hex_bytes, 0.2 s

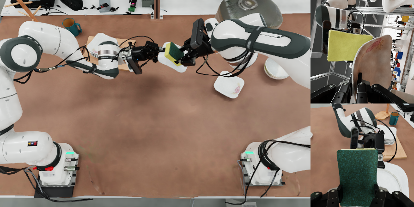R 95 708 500, -71 69 13, 18 0 98, 54. L 42 743 560, 92 -37 -14, 33 92 -21, 10. Camera 1032, -1 93 36, 100 1 0

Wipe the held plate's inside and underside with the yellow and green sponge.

7E097881780280480ED9E8008008008097FA885FFF
